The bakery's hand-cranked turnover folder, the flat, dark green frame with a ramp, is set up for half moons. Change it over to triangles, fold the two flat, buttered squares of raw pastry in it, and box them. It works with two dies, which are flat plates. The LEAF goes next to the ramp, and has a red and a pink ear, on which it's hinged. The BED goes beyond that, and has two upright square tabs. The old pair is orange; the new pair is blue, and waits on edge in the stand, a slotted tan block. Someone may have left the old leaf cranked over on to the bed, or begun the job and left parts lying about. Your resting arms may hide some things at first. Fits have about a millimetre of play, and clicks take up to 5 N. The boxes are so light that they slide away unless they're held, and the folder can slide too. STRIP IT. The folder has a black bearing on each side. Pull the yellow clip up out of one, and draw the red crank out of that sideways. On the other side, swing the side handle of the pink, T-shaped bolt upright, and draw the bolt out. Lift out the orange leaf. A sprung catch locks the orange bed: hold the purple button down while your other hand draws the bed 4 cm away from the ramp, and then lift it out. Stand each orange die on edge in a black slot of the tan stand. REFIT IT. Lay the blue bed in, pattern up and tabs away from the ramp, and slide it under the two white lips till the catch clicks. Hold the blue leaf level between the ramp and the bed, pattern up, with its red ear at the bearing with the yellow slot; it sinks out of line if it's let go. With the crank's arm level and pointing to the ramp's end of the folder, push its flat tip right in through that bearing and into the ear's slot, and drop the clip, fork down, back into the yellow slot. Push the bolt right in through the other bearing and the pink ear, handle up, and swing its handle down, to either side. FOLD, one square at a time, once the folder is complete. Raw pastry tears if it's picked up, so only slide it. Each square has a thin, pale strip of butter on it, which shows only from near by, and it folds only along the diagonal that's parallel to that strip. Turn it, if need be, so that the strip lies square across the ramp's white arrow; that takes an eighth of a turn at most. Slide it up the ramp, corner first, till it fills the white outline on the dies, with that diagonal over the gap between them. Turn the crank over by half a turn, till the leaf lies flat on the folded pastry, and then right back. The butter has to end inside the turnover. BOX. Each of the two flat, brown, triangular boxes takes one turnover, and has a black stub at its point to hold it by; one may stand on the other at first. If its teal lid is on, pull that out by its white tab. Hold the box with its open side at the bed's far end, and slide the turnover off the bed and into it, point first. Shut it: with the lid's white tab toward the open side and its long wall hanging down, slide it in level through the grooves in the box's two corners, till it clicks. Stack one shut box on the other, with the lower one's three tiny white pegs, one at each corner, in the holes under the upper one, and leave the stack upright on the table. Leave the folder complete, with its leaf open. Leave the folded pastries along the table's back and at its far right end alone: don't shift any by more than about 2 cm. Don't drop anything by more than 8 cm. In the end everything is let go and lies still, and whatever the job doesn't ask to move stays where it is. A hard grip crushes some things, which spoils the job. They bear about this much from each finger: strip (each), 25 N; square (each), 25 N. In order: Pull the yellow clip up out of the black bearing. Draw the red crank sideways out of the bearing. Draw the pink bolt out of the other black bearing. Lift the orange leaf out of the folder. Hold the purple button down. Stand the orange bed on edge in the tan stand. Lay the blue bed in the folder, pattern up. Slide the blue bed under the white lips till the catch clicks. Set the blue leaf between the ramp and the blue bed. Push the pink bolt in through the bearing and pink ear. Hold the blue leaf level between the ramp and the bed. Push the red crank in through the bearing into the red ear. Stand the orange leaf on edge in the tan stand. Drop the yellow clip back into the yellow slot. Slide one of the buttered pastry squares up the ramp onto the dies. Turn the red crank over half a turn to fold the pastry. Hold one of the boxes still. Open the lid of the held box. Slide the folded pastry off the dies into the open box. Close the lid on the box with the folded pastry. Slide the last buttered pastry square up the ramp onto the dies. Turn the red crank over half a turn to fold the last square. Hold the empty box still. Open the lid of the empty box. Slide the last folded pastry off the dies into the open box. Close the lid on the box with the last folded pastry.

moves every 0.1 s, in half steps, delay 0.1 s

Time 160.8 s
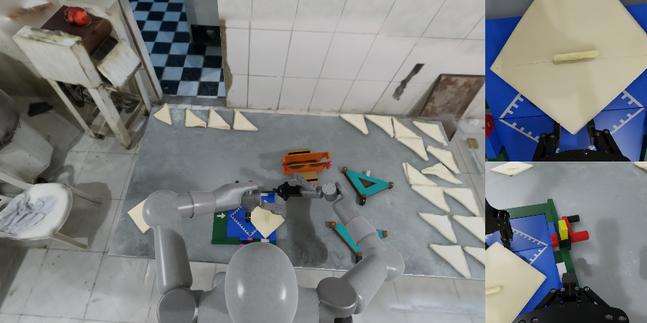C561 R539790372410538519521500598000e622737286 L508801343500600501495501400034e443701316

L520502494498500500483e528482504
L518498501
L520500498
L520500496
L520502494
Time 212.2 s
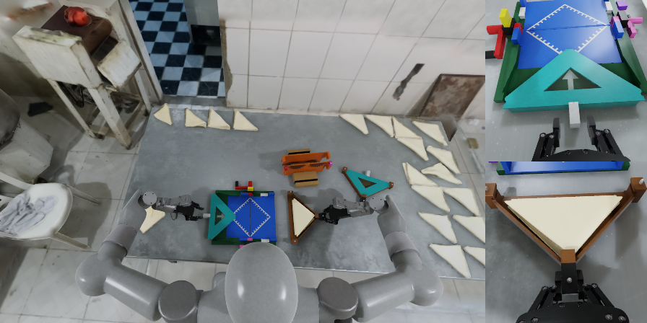C561 R596800341424566501502500600018e636721269 L452795344580560500499501400036e392719275

L496504498
hold
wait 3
L508512495
L518522495
L528528494
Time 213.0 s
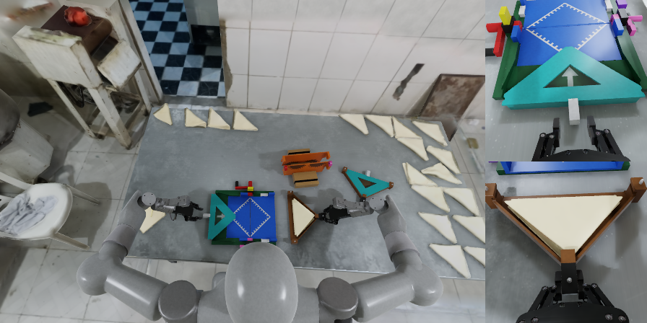C561 R596800341424566501502500600018e636721269 L452797344580560500499501400036e393720276

L534528495
L528524496
L520518496
L510510497
L504504498
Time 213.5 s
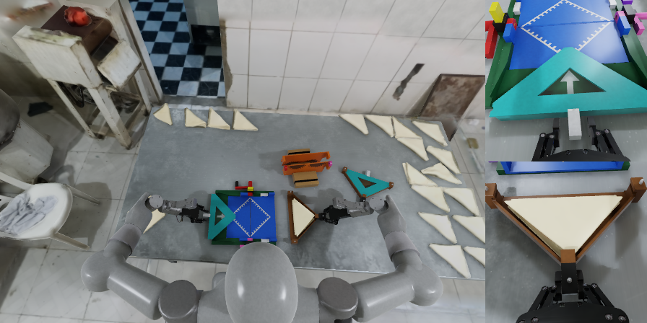C561 R596800341424566501502500600018e636721269 L458802343580560499499501400036e394722278

L502502498500500500469
L502502498500500500469
L502502498498500500480
L500500498500500500492
L500500498500500500491
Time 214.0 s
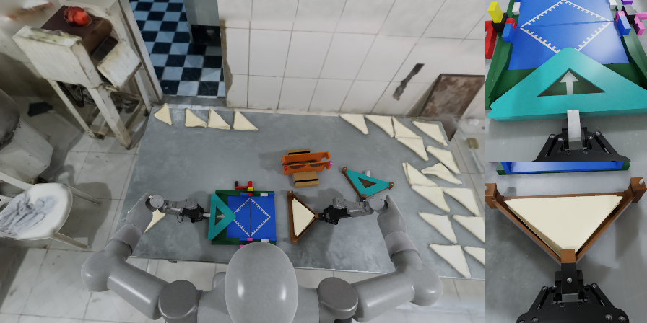C561 R596800341424566501502500600018e636721269 L458803343580560499499500400014e394723278

L500500498500500500491
hold
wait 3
L500482500
L500464500
L504452504
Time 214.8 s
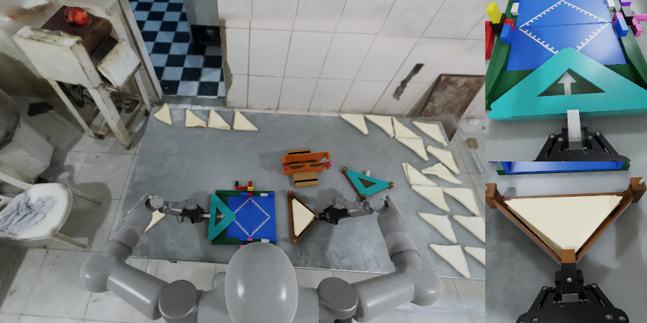C561 R596800341424566501502500600018e636721269 L458801342580560499499500400014e394722277

L510452505
L528450504
L543446505502500498490
L579436504502500496490
L607432503502498494490
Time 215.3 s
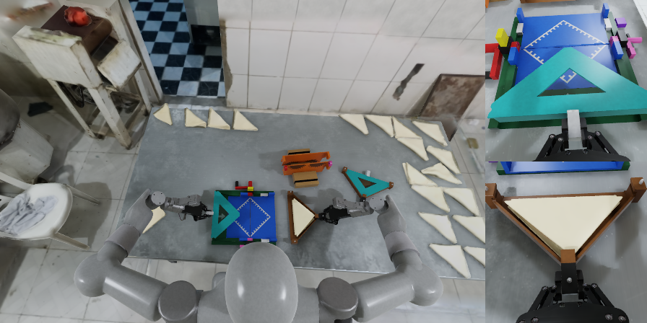C561 R596800341424566501502500600018e636721269 L465790342580560499499499400014e392718276

L632450499502500494490
L642474498
L648486496502502496490
L648488496
L646492492500502496490
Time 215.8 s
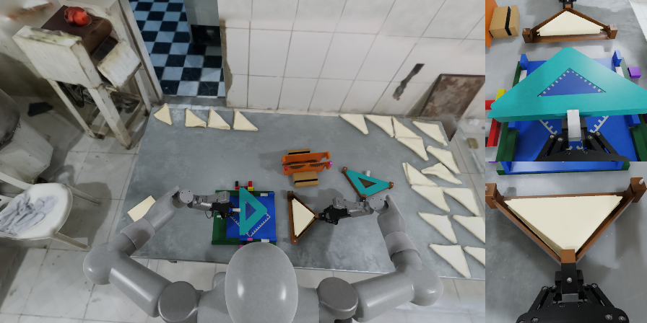C561 R596800341424566501502500600018e636721269 L498782343582557502502500400015e398720284

L648492492500502494490e559540563
L646504492e569550561
L644518492500500494490
L618542494
L596560496500500496490
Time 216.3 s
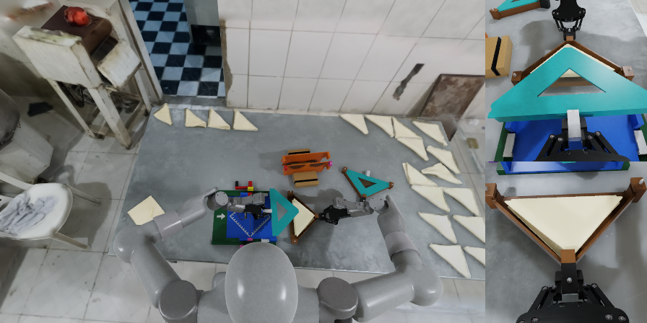C561 R596800341424566501502500600018e636721269 L534785342584554502502501400015e413729299

L562562497
L540552497
L518536501
L512526499
L504514502
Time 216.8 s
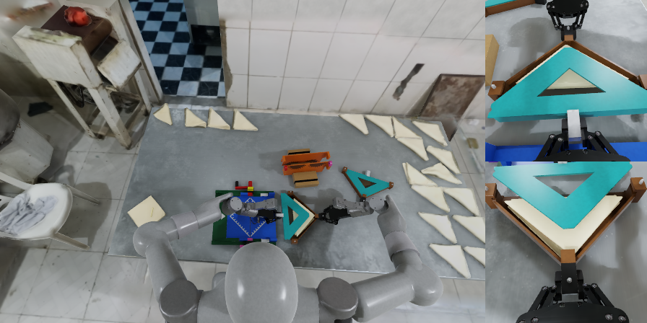C561 R596800341424566501502500600018e636721269 L546797342585553502502500400015e424737303

L502504502
hold
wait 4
L502502502
L506504504
L508504501
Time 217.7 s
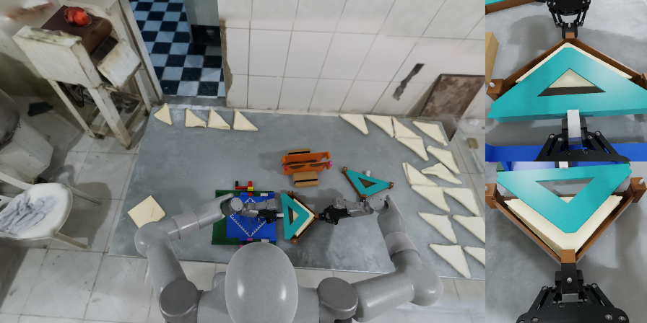C561 R596800341424566501502500600018e636721269 L547798342585553502502501400015e425738304

L510502499
L510500499
L510500499
L510502499
L510502501
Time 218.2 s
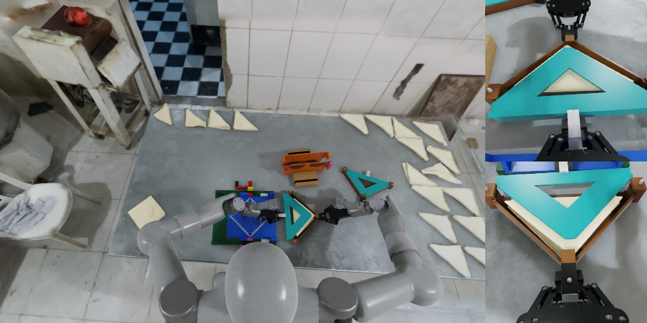C561 R596800341425566501502500600018e636721269 L549798342585553502502501400015e427739304

L508500497
L505500494
L506498496498502500490
L508498497498504500490
L510498501
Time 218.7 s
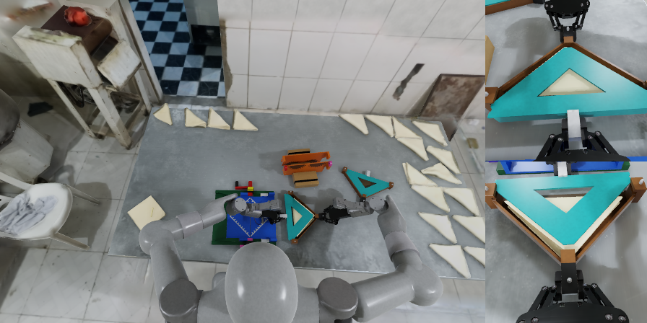C561 R596800341424566501502500600018e636721269 L551799341585553501501500400015e429739305

L512498503500504500490
L514498503
L514498505
L516496503500502498490
L518494503500502496490
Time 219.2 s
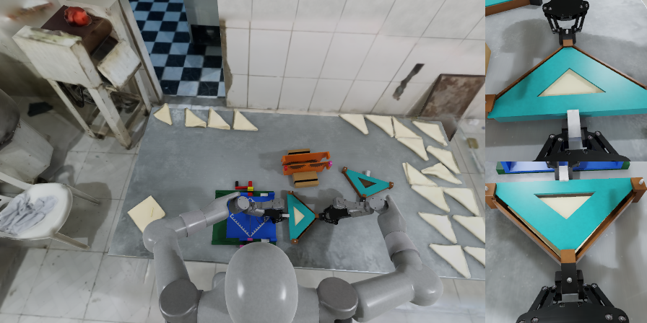C561 R596800341425566501502500600018e636721269 L553799342585553499499500400015e432739306

R496498500 L514492501
R494498500 L516490499
R494498498 L520490498502502496490
R494500498 L518490499
L514492503500502496490
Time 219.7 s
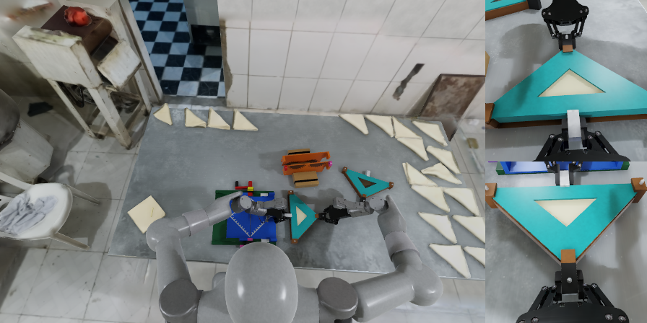C561 R596800341425566501502500600018e636721269 L556799342585552498498500400015e434740307

L516492503
L514490501
R494498498 L510490499
R492498499 L510490499
R492498499 L510490499
R492498499 L510490499
R492498499 L508488499
R492498499 L508488499
R492498499 L508490499
R492498499 L504490498
R492498499 L498490498
R492498499 L496490496
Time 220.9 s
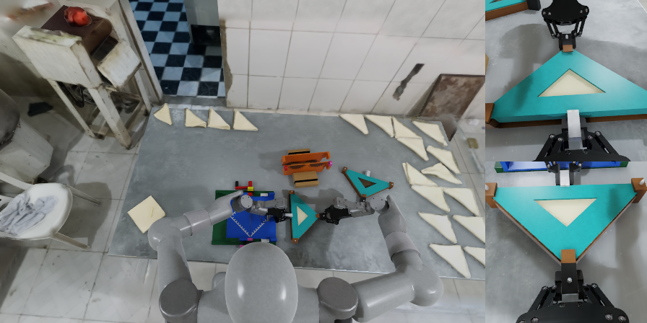C561 R597800341425566502502500600018e636721269 L557799343586552497497500400015e435740307

R496500500 L496490496
L498492498
L502492500
L504492500500502498522
L504492500500502498522
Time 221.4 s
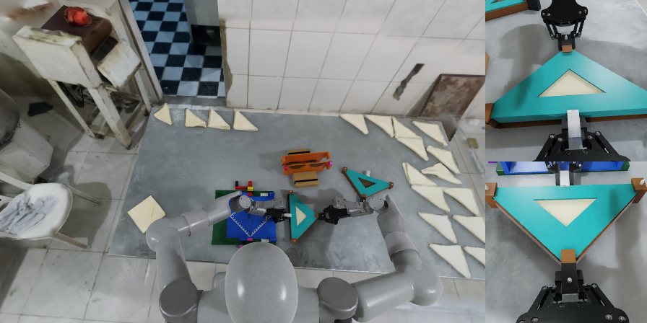C561 R595800341424565501501500600018e636721269 L556798342586551497497500400016e434740307

L502496500500500498518
hold
hold
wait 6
L482488501
L464476501
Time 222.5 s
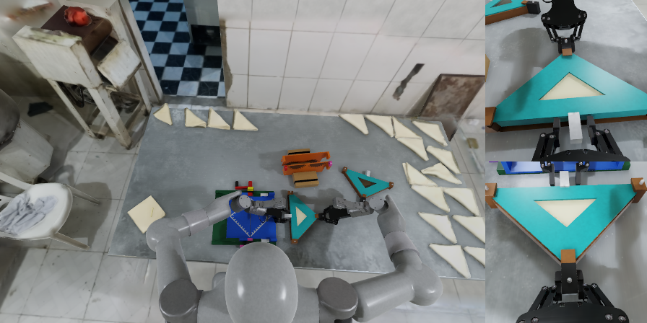C561 R596800341424565501501500600018e636721269 L556797342587550497496500400035e433739307

L448474504500500502500
L442474503500500504500
R513498485500508502490 L424486502501498510500
R528494470500514502490 L408496501501498516500
R559492435498524500490 L379502498500496522509
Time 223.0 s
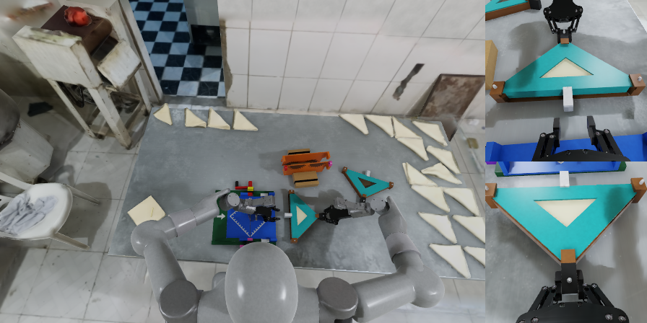C561 R597799340424565504505499600018e637719266 L541792342584554497497499400035e421734303

R579488411498534498490 L359502497500496524509
R598488392498540498490 L349504498500496526511
R599488388498542498490 L349504498500496526506e429462440
R606492393496544498490 L349502496500496526508e437466437
R610492399496546498490 L351500498500496526506
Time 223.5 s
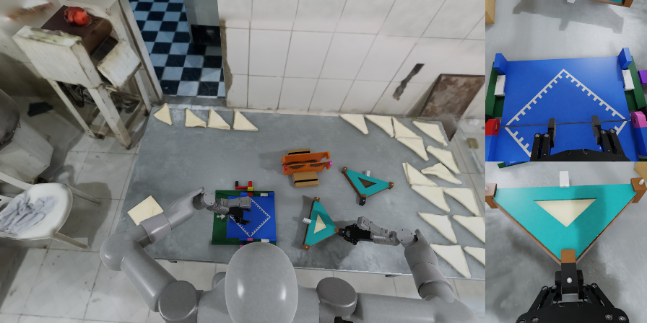C561 R617796320429564529536499593018e640703244 L505793340571571498500498400049e403723291

R620500416498554498490 L351500498500496526509
R631508429498560498490 L349502498500496526506
R626516448496558498490 L349502498500494526508
R617518462496554498490 L349500498500494524505
R584514475498540500490 L351500498500496524508
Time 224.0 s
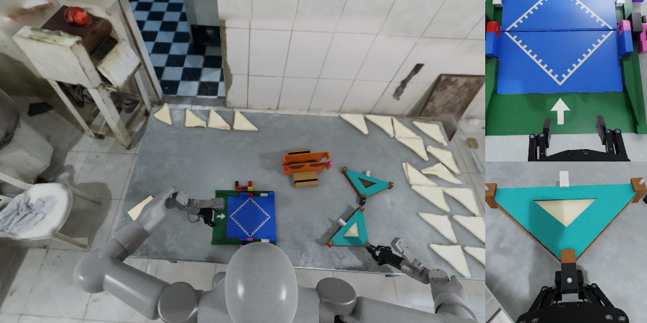C561 R648797304451565558576500564018e638693235 L468794339553585500503498400061e392715276

R559510481500526500490 L347502498500496526506
R531514491500514500490 L349502498500494526506
R518522497500508498490e506508520 L349502498500494526500
R506524500e506512522 L349500498500494524500
R500526496 L349500496500494524500
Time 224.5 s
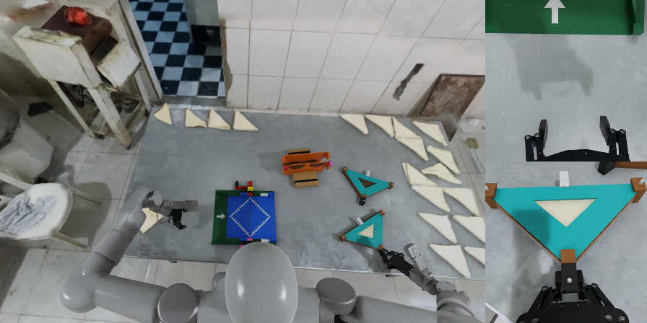C561 R660800301463565567587499549018e638695236 L430795337533595500506498400069e388711265

R498514498 L349502496500494526500
R498506500 L349502496498494526500
R498502498500500502525 L351500496498494524500
R500502498500500502525 L351500494500494524500
R498502498500500500520 L375500494500496520500
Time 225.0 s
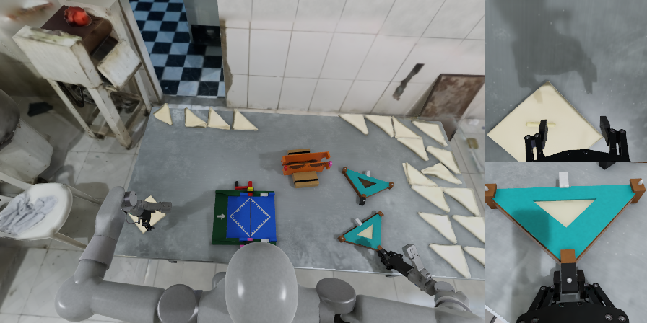C561 R660802301463565567587499549029e639696238 L392795336511599501509500400069e387709260

R498502498500500500505 L399500494499496516500
L438500499499498510500
L464500501498498506500
L486500501
L494500498
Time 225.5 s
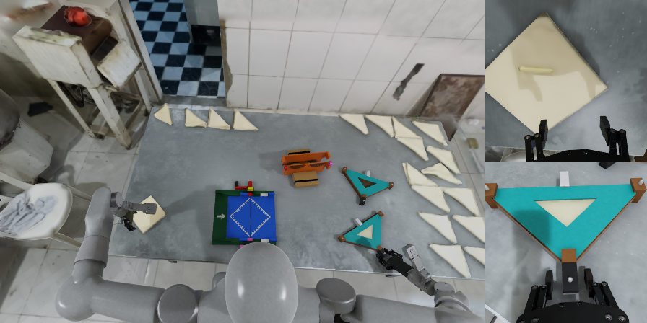C561 R660803301463565567587499549041e639696238 L374796335501600500511500401069e387709261

hold
hold
R507486487 L485504517500504502500
R514472473 L473506534500510502500
R522468470 L462510551500516500500
R518470476 L455516558500516500500
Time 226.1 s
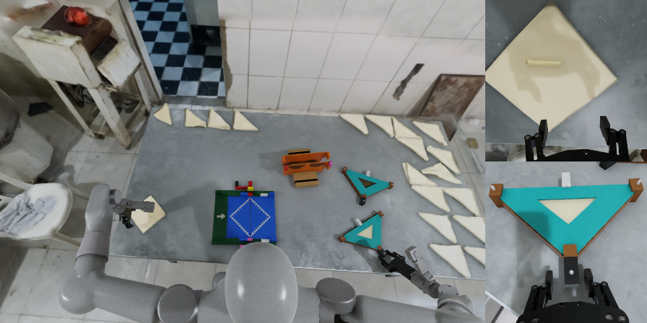C561 R661800297463565566587500549041e639695237 L370796340500600500506500400069e388710266

R512470495500496500493 L468514545500510502500
R509468507502494502493 L480510526500506502500
R503454538504488504466 L491506509
R497444556506482505470 L496504502e505488512
R469440583508476505475 Le505486510
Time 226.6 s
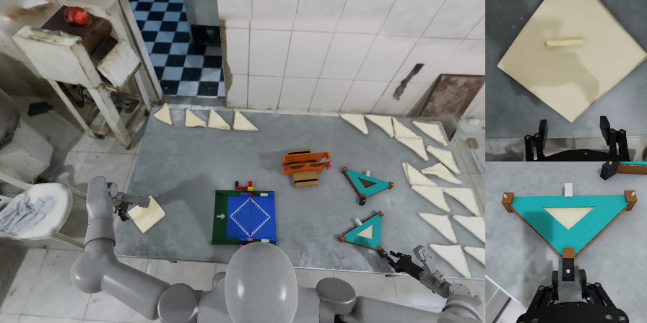C561 R662791298456564564583502555017e638693235 L365798347500600500498500400069e392712277

R438446595509472507492 L496496502
R402462598509474509500 L500496502
R381480590509478507500 L500498502
R370488585507478507500
R370488583507478507500
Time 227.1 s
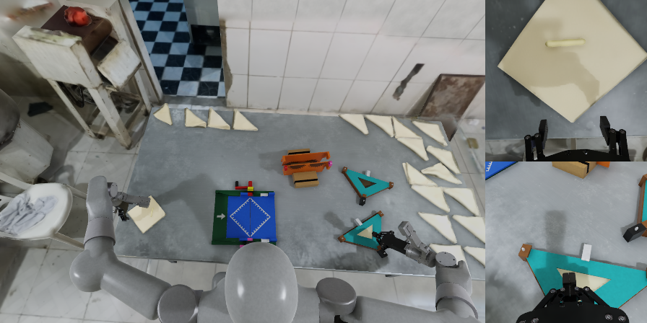C561 R642783320440558556570503572000e639695237 L364798348499600501498501400069e393710278

R370488585507478509500
R370488585507478509500 Le505488510
R369488587509478507500 Le505486510
R366488585509478507500 L496498500
R366488585507478509500
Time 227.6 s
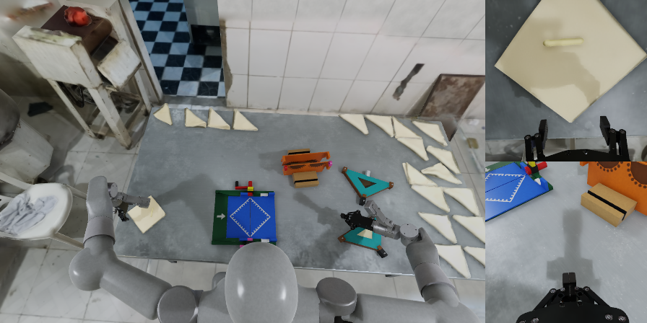C561 R610781340427551546555504583000e640704245 L364798347499600500498500400069e393708278

R366488585507476509500
R364492583507478507500
R364494579507478507500
R361504569507478507500e469584583
R359514564507480507500e457590584 Le505486510
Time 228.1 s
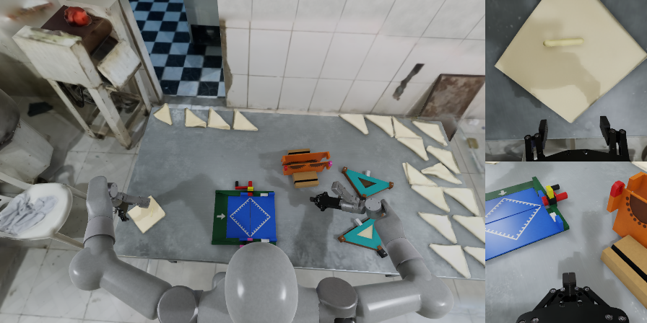C561 R578781359417545533538503593000e637719263 L364799347499600500498500400069e393708279

R355534546503480512500 Le505486510
R355540540503480510500 L496496498
R379530536505484508500
R400522528504488506500
R439514519502492502500
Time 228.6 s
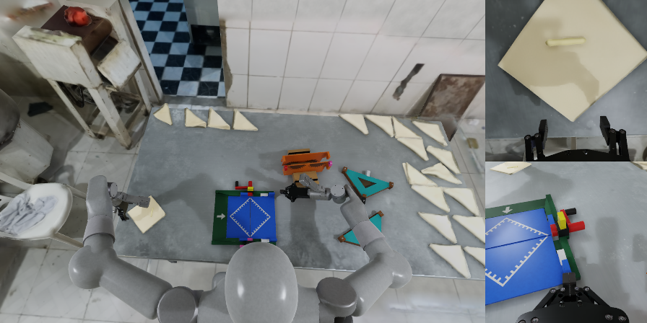C561 R546789370410539520523502597000e625736282 L364798348499600501498501400069e393706279

R463506511
R487500507
R494500504e494510500
R500500504e496508498
hold
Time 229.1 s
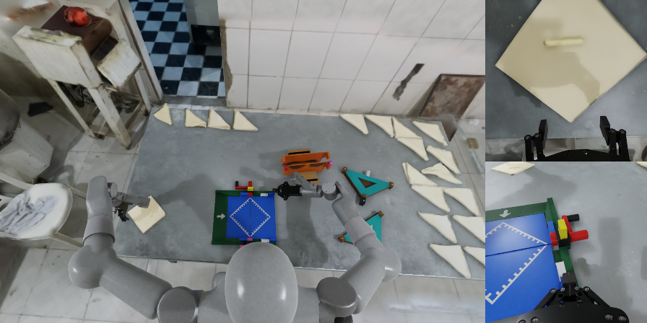C561 R539790372409538518520501598000e621740286 L364798347499600500498500400069e394706279

hold
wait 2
L500516502
L502532502
L500534496
L498528494
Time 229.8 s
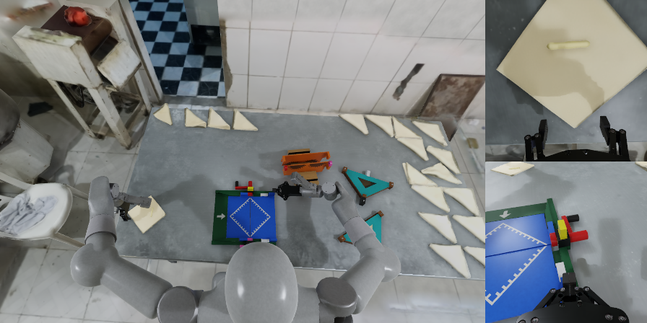C561 R539790372409538518520501598000e620740286 L365802348499600501498501400069e394707281

L496516496
L498508496
L498502496
L498502496
L498502496
L498502496
L498502498
hold
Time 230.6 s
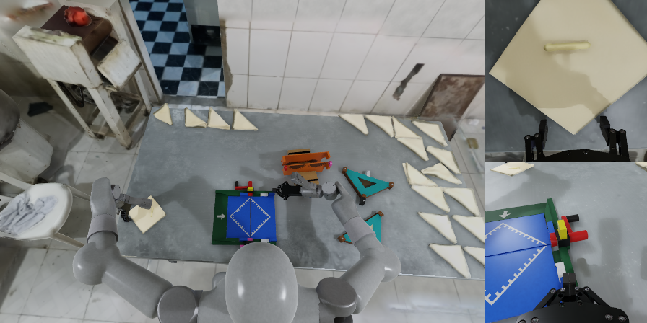C561 R539790372409538518520501598000e620740286 L365804348499600501498501400069e395709282

hold
L500502500
L500504500
L500506500
L500506500
L500504500
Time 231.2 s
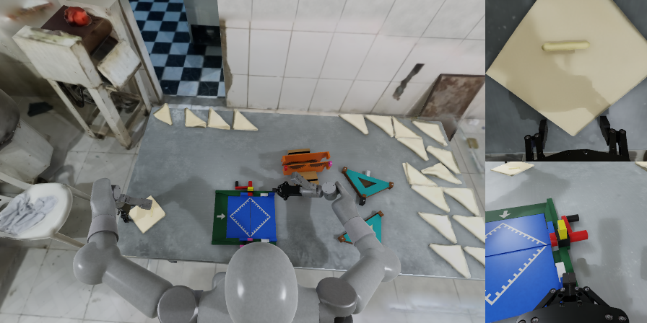C561 R539790372409538518520501598000e620740286 L364805348499600501498501400069e395709282

L500504500
L500506500
L502506500
L502506500
L500500500
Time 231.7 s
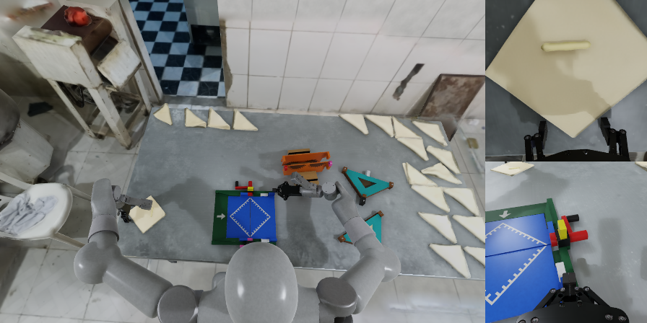C561 R539790372409538518520501598000e620740286 L364806348499600501498501400070e395709282

hold
L500498500
hold
L508498499
L514496499
L520496498
L522496500
L526496500
L526498500
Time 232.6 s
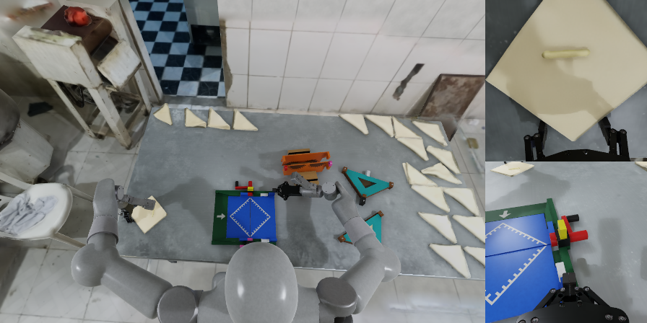C561 R539790372409538518520501598000e620740286 L368806348499600500498500400070e394708280

L532498499
L540498499
L546496500
L546496500
L546498500
